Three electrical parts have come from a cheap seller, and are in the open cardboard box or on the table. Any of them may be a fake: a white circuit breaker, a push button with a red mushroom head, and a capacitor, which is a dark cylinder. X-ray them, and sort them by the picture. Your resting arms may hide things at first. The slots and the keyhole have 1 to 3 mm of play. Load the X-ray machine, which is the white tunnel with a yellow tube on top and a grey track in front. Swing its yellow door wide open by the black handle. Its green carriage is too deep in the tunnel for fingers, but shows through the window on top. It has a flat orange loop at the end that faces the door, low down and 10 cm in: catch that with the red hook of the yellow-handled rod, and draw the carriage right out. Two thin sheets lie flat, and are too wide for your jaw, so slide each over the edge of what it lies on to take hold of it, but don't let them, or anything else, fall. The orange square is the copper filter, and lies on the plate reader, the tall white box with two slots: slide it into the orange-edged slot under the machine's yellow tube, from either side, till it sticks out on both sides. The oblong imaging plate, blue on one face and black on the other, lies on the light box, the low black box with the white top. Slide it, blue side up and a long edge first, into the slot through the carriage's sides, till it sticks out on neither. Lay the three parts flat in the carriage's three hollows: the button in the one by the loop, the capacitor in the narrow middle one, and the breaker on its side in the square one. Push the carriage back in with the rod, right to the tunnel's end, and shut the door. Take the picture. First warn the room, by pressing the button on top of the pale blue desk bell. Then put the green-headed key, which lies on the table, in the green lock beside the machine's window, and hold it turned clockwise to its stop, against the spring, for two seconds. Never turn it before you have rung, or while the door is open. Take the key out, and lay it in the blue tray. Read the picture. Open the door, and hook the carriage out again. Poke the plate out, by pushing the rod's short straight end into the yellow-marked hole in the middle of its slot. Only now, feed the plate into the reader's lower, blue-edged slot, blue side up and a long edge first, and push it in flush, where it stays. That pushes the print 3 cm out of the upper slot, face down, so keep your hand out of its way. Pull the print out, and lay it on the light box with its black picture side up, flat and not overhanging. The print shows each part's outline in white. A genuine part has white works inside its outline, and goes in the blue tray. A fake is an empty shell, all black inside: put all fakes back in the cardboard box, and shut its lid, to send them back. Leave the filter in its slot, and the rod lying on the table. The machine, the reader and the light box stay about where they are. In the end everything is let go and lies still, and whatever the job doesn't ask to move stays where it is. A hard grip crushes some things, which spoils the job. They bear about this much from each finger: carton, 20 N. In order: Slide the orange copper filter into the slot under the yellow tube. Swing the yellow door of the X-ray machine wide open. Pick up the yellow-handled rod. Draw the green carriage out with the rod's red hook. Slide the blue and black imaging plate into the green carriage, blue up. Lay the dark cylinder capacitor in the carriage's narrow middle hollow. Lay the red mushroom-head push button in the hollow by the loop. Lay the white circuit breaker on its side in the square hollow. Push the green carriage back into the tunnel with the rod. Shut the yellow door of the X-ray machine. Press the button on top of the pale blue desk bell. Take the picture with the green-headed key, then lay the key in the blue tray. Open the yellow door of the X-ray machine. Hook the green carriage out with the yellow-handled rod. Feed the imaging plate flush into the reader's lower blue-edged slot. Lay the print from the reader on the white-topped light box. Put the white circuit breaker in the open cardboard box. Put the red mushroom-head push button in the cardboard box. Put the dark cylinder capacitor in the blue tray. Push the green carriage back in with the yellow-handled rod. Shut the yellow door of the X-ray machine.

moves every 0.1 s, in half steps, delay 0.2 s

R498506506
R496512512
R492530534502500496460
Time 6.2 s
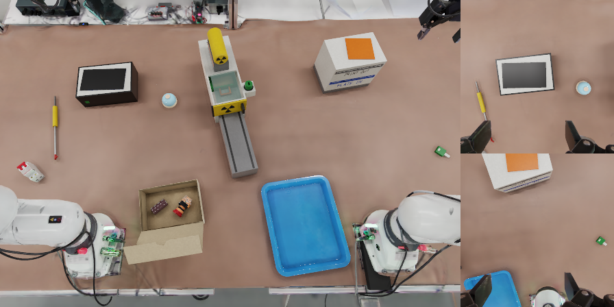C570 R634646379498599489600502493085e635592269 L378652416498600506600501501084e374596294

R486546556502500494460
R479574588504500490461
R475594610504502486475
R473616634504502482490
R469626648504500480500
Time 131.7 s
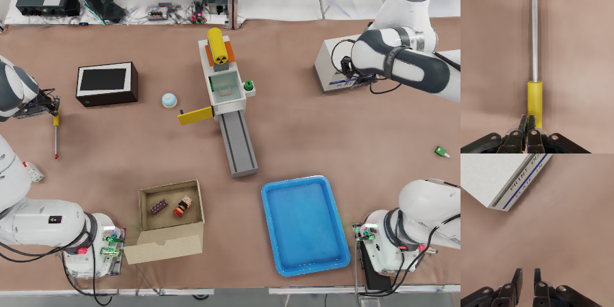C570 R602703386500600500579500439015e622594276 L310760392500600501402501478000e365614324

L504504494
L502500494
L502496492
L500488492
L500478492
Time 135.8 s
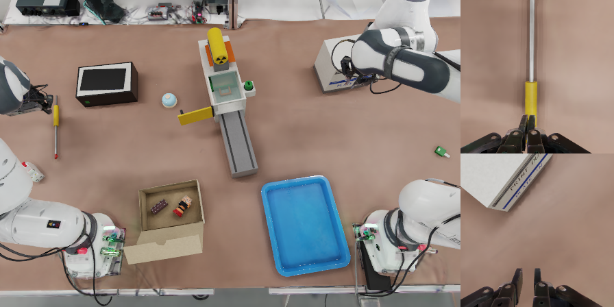C570 R602703386500600500579500439015e622594276 L308752390499600499403499477000e368611320

L494522516e506522526
L494518516
L496516514
L496512512
L496514512
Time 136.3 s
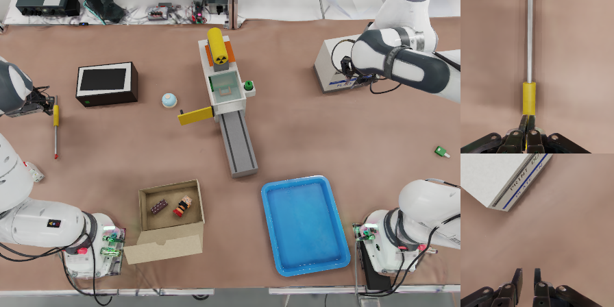C570 R602703386500600500579500439015e622594276 L308755390499600500403499476000e367612322

L496514512
L494520508
L496522508
L496526506
L496528508
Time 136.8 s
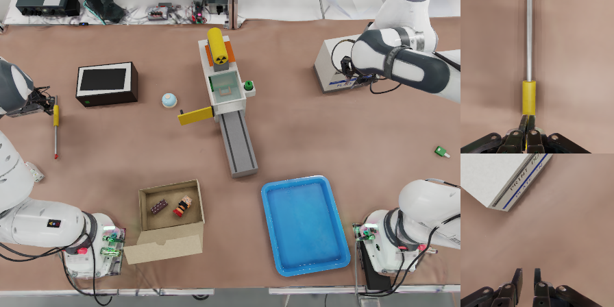C570 R602703386500600500579500439015e622594276 L307756391500600500403500477000e368613323

L498528508
L498528510
L498524510
L498520510
L498516510
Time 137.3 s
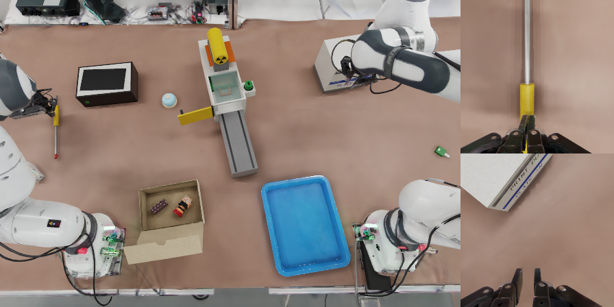C570 R602703386500600500579500439015e622594276 L307759390499600499403499477000e368615325

L498512510
L498512508
L498512508
L498510506
L498510504
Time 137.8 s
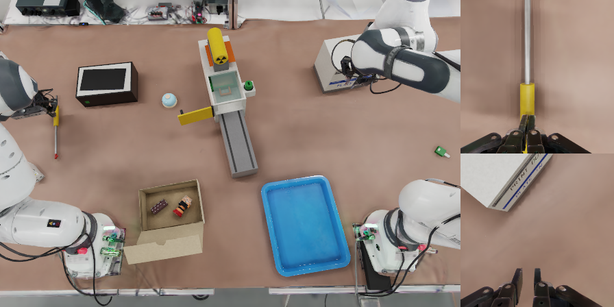C570 R602703386500600500579500439015e622594276 L307760391500600500403500477000e368616326

L498510502
L500510500
L500510498
L500510498
L500510496
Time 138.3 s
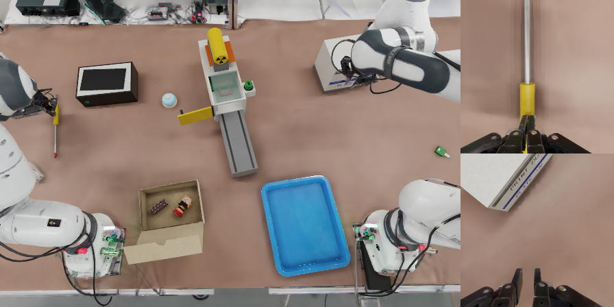C570 R602703386500600500579500439015e622594276 L307760392500600501402500478000e367616326

L500510496
L502510496
L502510496
L502510496
L502510496
L504510496
L506510498
L510510498
L514510498
L518510500
L522510500
L524510500
L528510498
L530510498
L530510496
L530510496
L528510494
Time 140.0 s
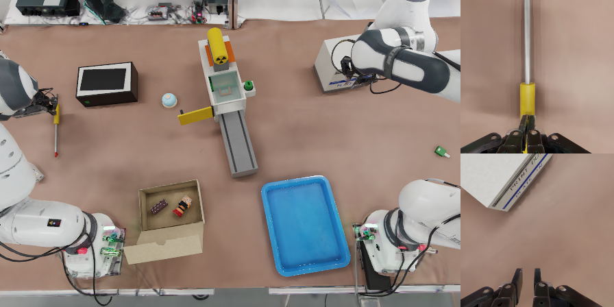C570 R602703386500600500579500439015e622594276 L307760393500600502402500479000e368616326

L528510492
L526510492
L526510492
L526510492
L526510492
L526510492
L526510492
L526510492
L526510492
L526510492
L526510492
L526510492
L526510492496496502500
L526510492496496504500
L526510492496496508500
L524510490494496510500
L520510484492496514500
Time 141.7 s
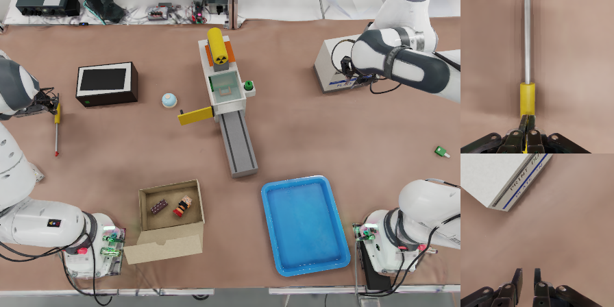C570 R602703386500600500579500439015e622594276 L309760394499600502402500479000e369616326

L514510480490498518500
L510510476490498522500
L508510476488498522500e568516512
L508510476488498522500e574520514
L506510476488498522500
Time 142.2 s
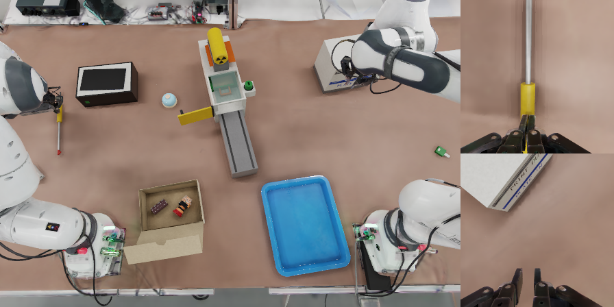C570 R602703386500600500579500439015e622594276 L310759395490600502403491478000e375617327

L506512476490498522500
L504512476490496522500
L504512476490496520500e580534512
L504512476490496520500e582538512
L502512474492496518500
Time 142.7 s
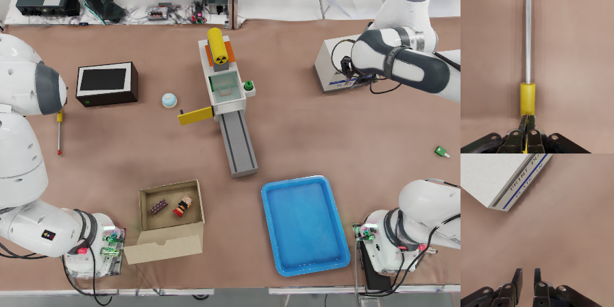C570 R602703386500600500579500439015e622594276 L311759395479598499405479479000e385620329

L502512474492496514500
L500512474494496508500
L500512474494496504500e532520504
L500512474496494502500e526516504
L500512474494496502500
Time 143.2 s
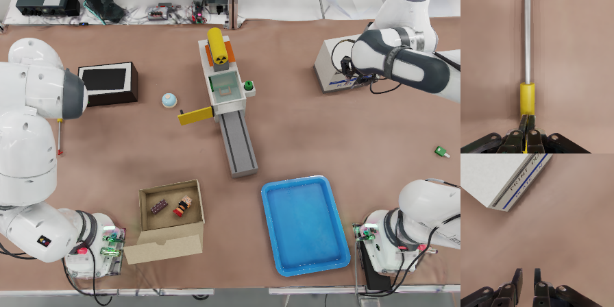C570 R602703386500600500579500439015e622594276 L311759396472596497406472479000e393624330

L500512474494498502500
L500512474492498502500
L500512474494498500500
L500512474494498500500
L500512474494498500500
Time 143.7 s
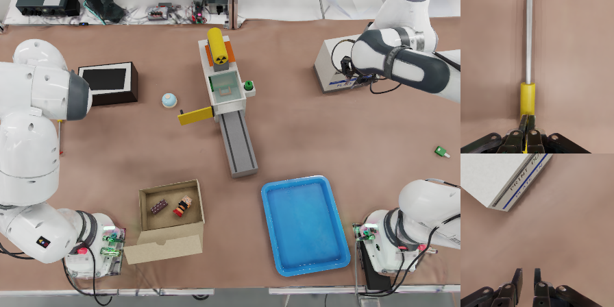C570 R602703386500600500579500439015e622594276 L311759396471596498407472478000e395625331

L500512474492498500500
L500512474492498500500
L500512474492498500500
L500512474492498500500
L502512474492498502500
L502512474492498504500
L502512474492498508500
L504512474490498512500e566544506
L504512474490496518500e586558505
L506512474488496522500
L506512474488498524500
L506512474488496524500
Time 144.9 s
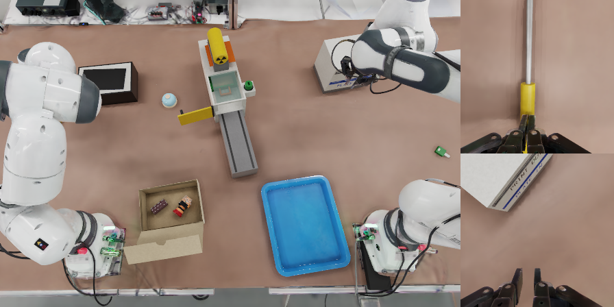C570 R602703386500600500579500439015e622594276 L311759396465594497409465479000e402629331

L504512474490494520500e592582495
L504512474490492518500e590586493
L504512474490494514500
L502512474488496512500
L502512474490494506500e544552494
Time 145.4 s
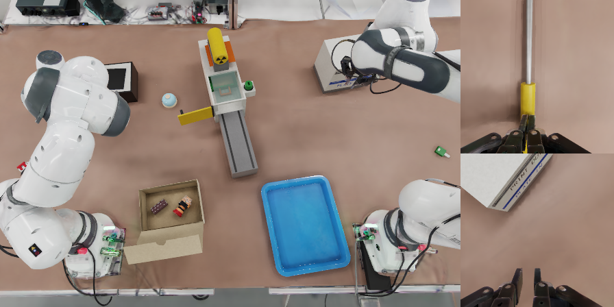C570 R602703386500600500579500439015e622594276 L312759396453588495414453480000e415639330

L500512472492492502500e526534496
L500512472494492498500
L500512472492492496500
L502510472494492496500
L502508472494492496500
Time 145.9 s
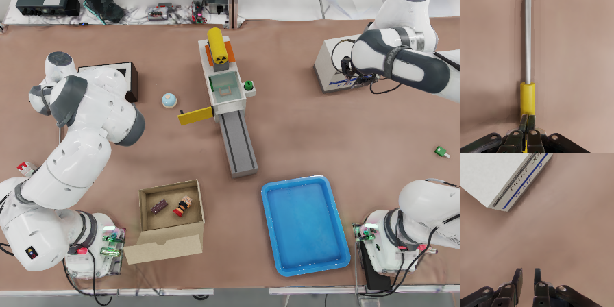C570 R602703386500600500579500439015e622594276 L312759396449586494416449481000e421646329

L502502472494492496500e520524494
L502498472494492496500e526528492
L504492474492494496500
L504486474492496496500
L504480476494498490540
L504474480496498482540e498480492
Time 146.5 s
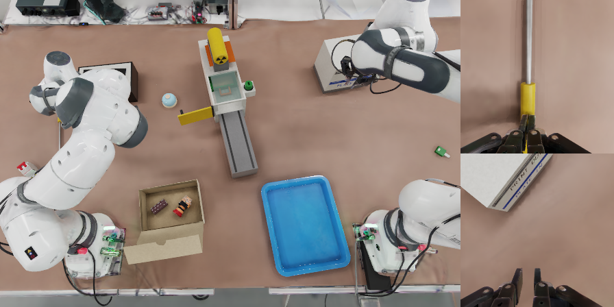C570 R602703386500600500579500439015e622594276 L312759395450586493416449480000e422648329

L502468482500498474540e478456498
L500462488502498468532
L498460492504498462520
L504462496506498456508
L510460500508498450500
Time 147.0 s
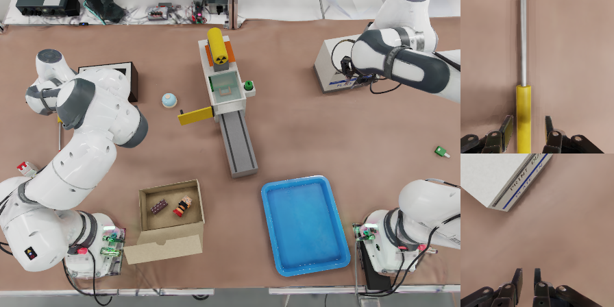C570 R602703386500600500579500439015e622594276 L310757394456590492412456481046e420647330

L514458502510500446500
L516454504512500446500
L518452506514500446500
L520454506514500448500
L522456506512500452500
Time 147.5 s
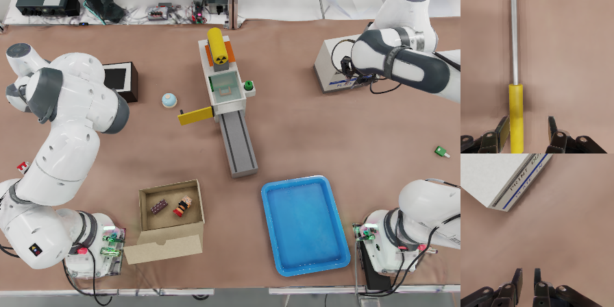C570 R602703386500600500579500439015e622594276 L308755394477597495405476480046e409638333

L522462506510500460500
L524466506510500468500
L524472504508500476500
L526476502506500480500
L524476500506500484500
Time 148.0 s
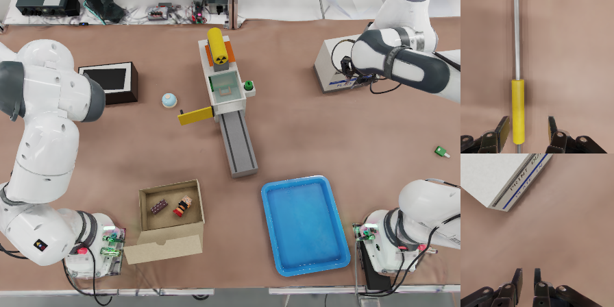C570 R602703386500600500579500439015e622594276 L308752394493600498402493479046e399631333

L522476500506500484500
L520476500506500486500
L518476500506500486500
L514478500506500490500
L510482498504500492500
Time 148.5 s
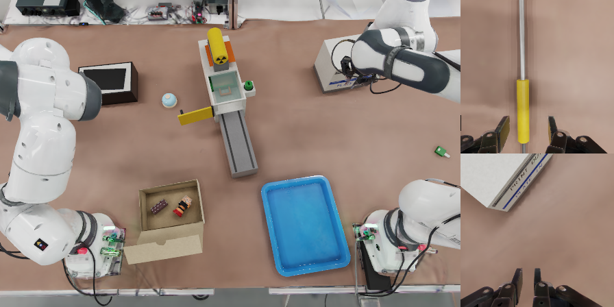C570 R602703386500600500579500439015e622594276 L309751395497600499402497479046e398629333

L508490496
L506496494
L502502494
L498504494
L498504496496500504500
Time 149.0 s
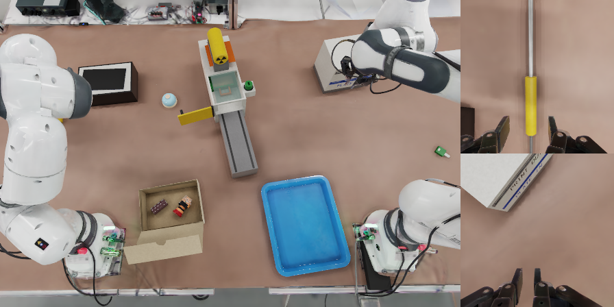C570 R602703386500600500579500439015e622594276 L311748395502600503402503479046e395625331

L496504496
L496502498
L496502498
L496502500
L496502500
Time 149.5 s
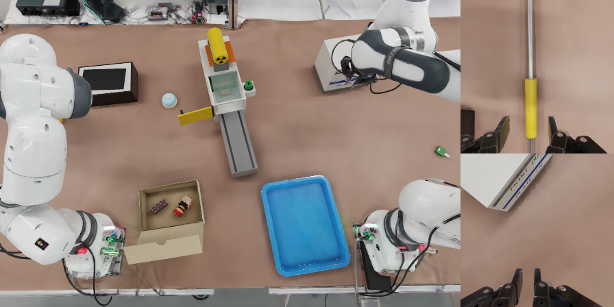C570 R602703386500600500579500439015e622594276 L311749395502600501402502480046e395625331

L496502500
L494502500
L494502500
L494502500
L492502500
L494502500
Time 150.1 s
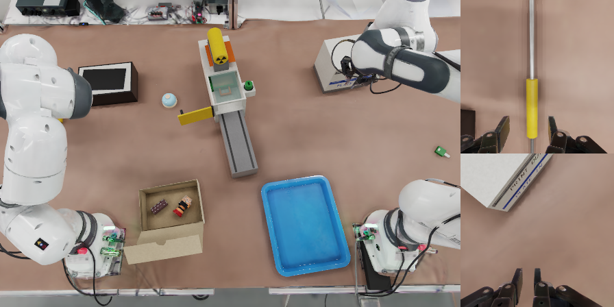C570 R602703386500600500579500439015e622594276 L312749395502600501402502479046e395625331

L494500502
L496498502
L498498504
L498498504
hold
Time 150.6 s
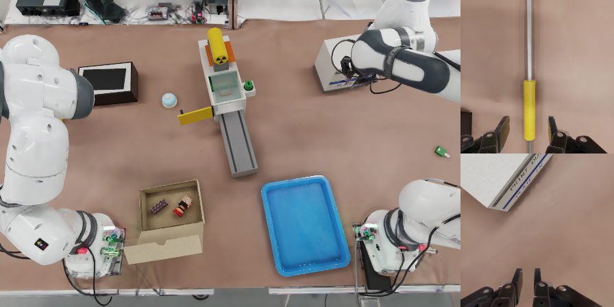C570 R602703386500600500579500439015e622594276 L311749394500600500402500479046e396626331

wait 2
L502506504
L502510506
L504526508500502500500
L504540512
L504554512
L502564514
L498562512
L494558512
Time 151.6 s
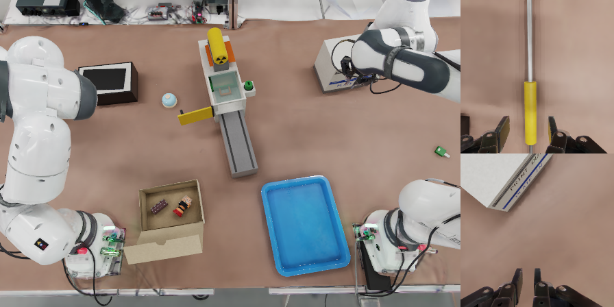C570 R602703386500600500579500439015e622594276 L312754394499600499402499480046e397628333

L494548512
L496540512504502496500
L496530514506504496500
L498522514506504496500
L498516512506504496500
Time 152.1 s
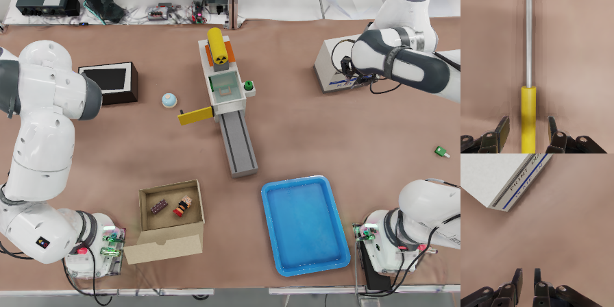C570 R602703386500600500579500439015e622594276 L312762394498600498402497478046e396633336

L500512512506504494500
L500512512506504494500
L500510512506504494500
L500510510506504494500
L500510508504502496500
L500506506
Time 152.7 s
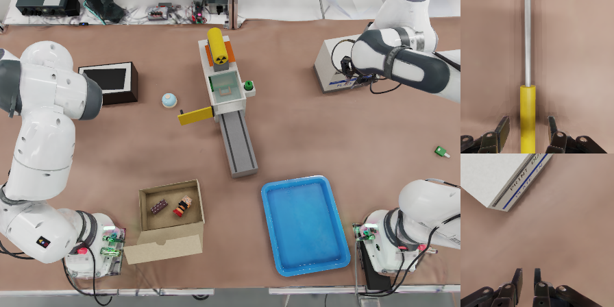C570 R602703386500600500579500439015e622594276 L311763395499600499402499479046e396634336

L502502504
L502498502502500500460
L502498500500500500460
L502498498500500500460
L504498498500500500471
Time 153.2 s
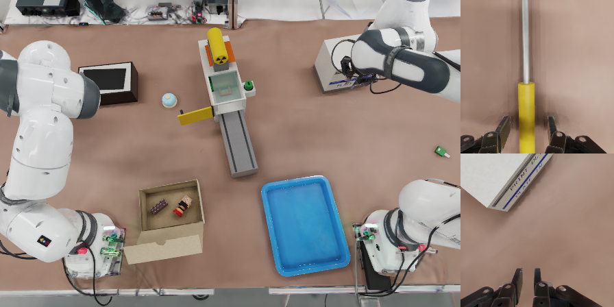C570 R602703386500600500579500439015e622594276 L311764396500600501402500480029e394634337

L504498498500500500482
L504498498500500500482
L504498498500500500482
L504498498
L504498498
L504498498
L504498498
L502498498
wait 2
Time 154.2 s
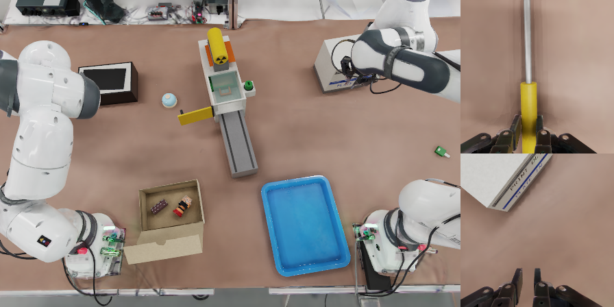C570 R602703386500600500579500439015e622594276 L311764396500600501402500480018e394634337

L500498496
L500498496
L500498496
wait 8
L502492502
L502486502
L502466502
L502448502
L504414500500502498490
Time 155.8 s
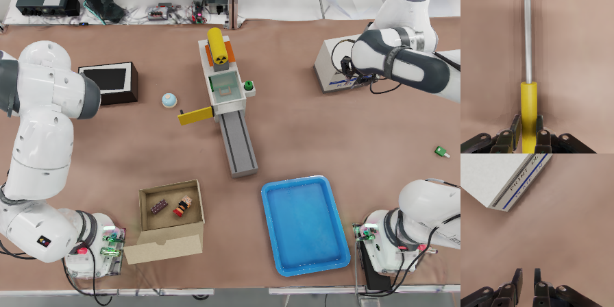C570 R602703386500600500579500439015e622594276 L311763396499600501402499480018e395633336

L510388496498506496490
L526356488496516492490
L540334482494524490490
L570322472494538486490
L594318465496550484490e493370360
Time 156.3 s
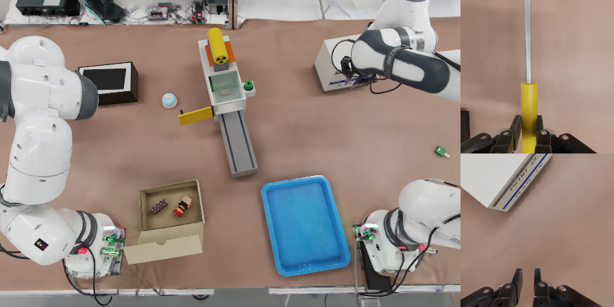C570 R602703386500600500579500439015e622594276 L311744396498600501401499487018e398624327

L622332457498562484490e493374340
L642346451500568482490
L664372447502570482490
L674390449502572482490
L682414453502574486490
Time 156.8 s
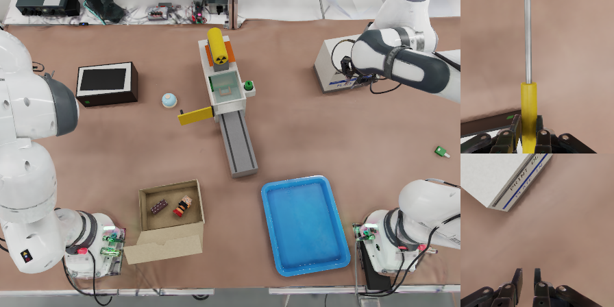C570 R602703386500600500579500439015e622594276 L332714388507600498403507522018e401606304

L684426459504576492490
L684440465508576496490
L684446469514576498490
L686452469518574500490e607546387
L686454467522574500490e607554383
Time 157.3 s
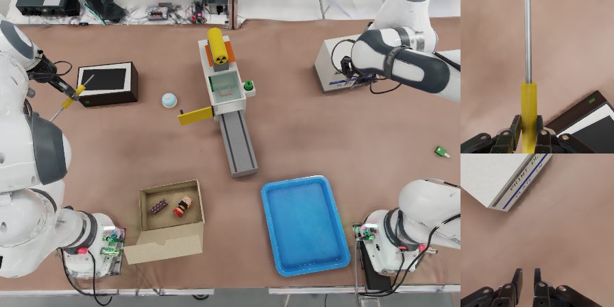C570 R602703386500600500579500439015e622594276 L370707378520598493426520564018e408601280

L684456461526574502490
L680458457528576502490
L680458449530576500490
L682458445532576498490
L684458439532576494490e533560362
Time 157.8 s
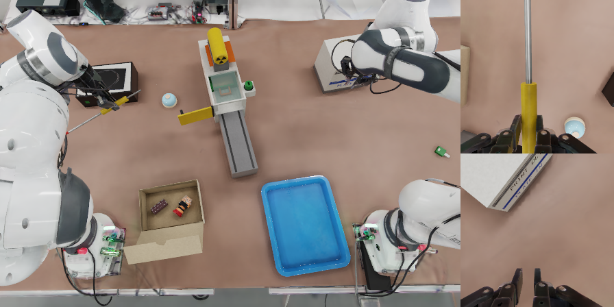C570 R602703386500600500579500439015e622594276 L408706367524597492465516592018e417605260

L684460435534576492490e523562366
L682460431536576492490
L682464429538576492490
L686470425540576492490
L688474425544576490490e511578390
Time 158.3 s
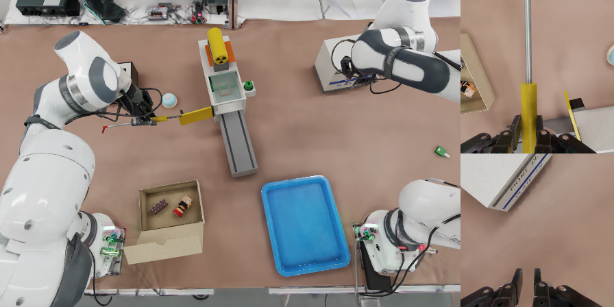C570 R602703386500600500579500439015e622594276 L443705351530595493513503599018e417612239

L690486429546576490490e517584398
L688496433548576490490
L686516441552576490490
L690530443552576488490e534580442
L688552449550576486490e544578460
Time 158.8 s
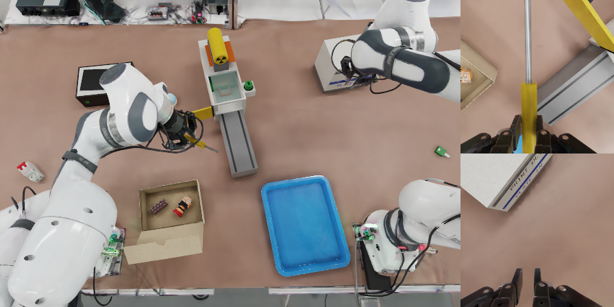C570 R602703386500600500579500439015e622594276 L477708333538592496556481581018e416620224

L684572457550576486490
L662588481548568488490
L646598505544562488490
L610588537534548492490
L584576560528536494490e590560549
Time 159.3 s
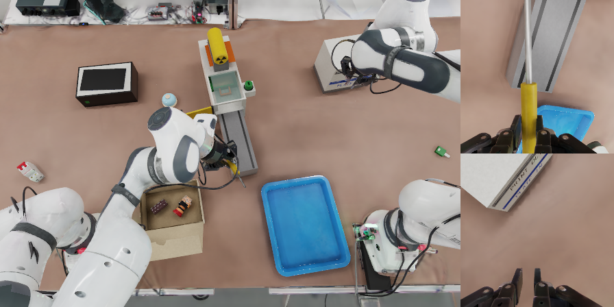C570 R602703386500600500579500439015e622594276 L505723319548588500580457541018e421628220

L556550568520522498490e574546546
L542528562514514498490
L536510542510508498490
L534500526508506498490
L534500514508506500490
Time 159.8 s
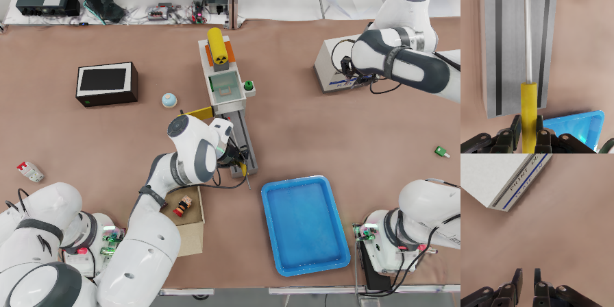C570 R602703386500600500579500439015e622594276 L511734327550587501584452527018e430634225

L532500510506506500490
L530500510506506500490
L528500512506506500490
L524502514506504500490
L518504514506502502490
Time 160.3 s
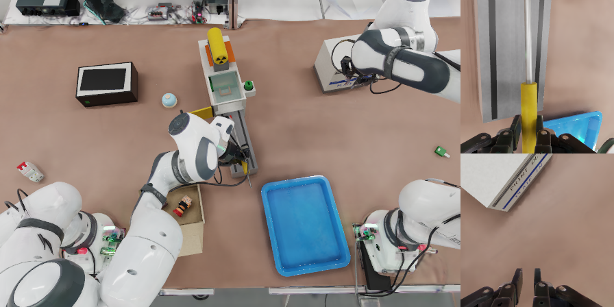C570 R602703386500600500579500439015e622594276 L513734327550587501584451525018e432635226

L508506512
L502504508
hold
hold
L498496494
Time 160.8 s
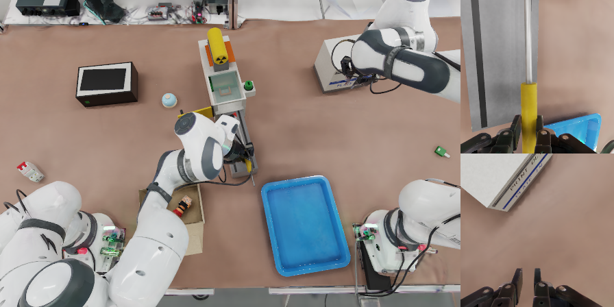C570 R602703386500600500579500439015e622594276 L515735330549587503585451522018e434638226

L500496494
L500496494
L500496494
L500496494
L500496494
L500496494
L498496496
L498494500
L496492510
L494492520500500498490
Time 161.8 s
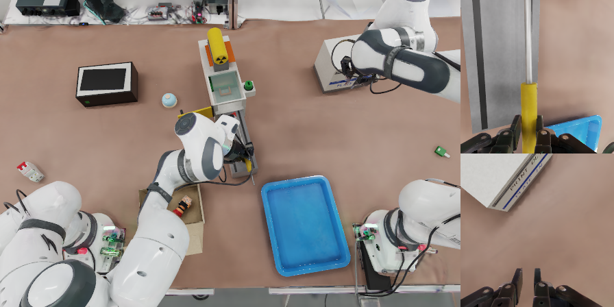C570 R602703386500600500579500439015e622594276 L515735330549587503584452523018e434638227

L490492538
L486496552500500500490
L482498566
L484500576
L484500582
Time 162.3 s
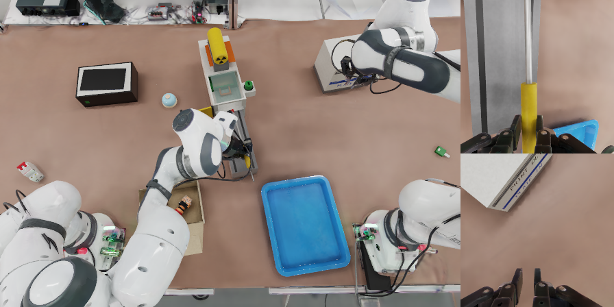C570 R602703386500600500579500439015e622594276 L514734335550587505583451525018e436638229

L486502584e532492572
L486504580502506502490e530492570
L486508572502506504490
L488510558500508504490
L488510548500508504490
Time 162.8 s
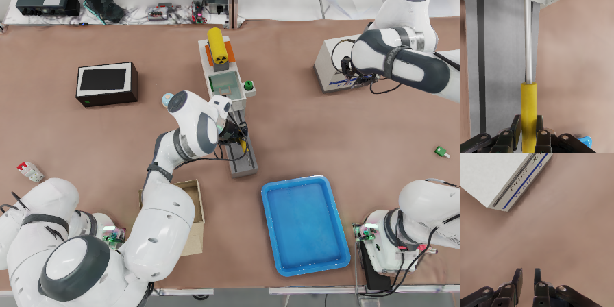C570 R602703386500600500579500439015e622594276 L511732350551586506582449526018e441638238

L490510538500508506490
L490512532500508506490
L492512522500508506490
L492512516500508506490
L492512510502508506490
